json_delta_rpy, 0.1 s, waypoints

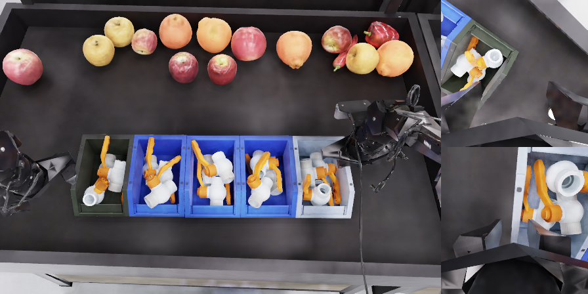R 370 -288 94, 11 -3 -99, -8 100 -4, 36. L 265 321 175, 13 0 -99, -56 82 -8, 85. Camera -3 1 845, 48 0 -88, 0 -100 1

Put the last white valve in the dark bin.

{"right": {"position": {"x": -42.2, "y": -17.9, "z": 43.2}, "rotation": {"roll": 2.2, "pitch": -2.8, "yaw": -4.4}, "grip": 0.90}, "left": {"position": {"x": -30.0, "y": 8.3, "z": -3.3}, "rotation": {"roll": 0.2, "pitch": 3.7, "yaw": -26.1}, "grip": 1.00}}
